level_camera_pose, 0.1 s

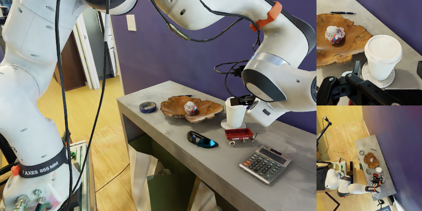R 295 341 645, -6 50 86, 100 0 6, 88. Camera 501, -4 45 89, 100 9 0
R574585411494550586600500506088

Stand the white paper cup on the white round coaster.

R574586411495550586600500506088
